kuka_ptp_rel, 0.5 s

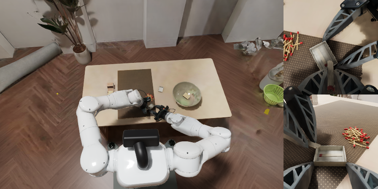R joints -49 -33 2 -94 58 -9 -4, 454 -97 8, 64 61 -47, 69 -72 0, 49. L joints 5 -70 28 -81 -76 32 -13, 446 -52 44, 11 -42 -90, -97 -25 -1, 8. Camera -118 -1 1262, 49 -1 -87, -3 -100 -1

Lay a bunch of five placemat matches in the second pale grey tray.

R: GRIP(47.1)
L: PTP_REL {A1 7.32, A2 -2.01, A3 -10.41, A4 -1.44, A5 -20.65, A6 6.85, A7 30.28}
L: GRIP(4.5)
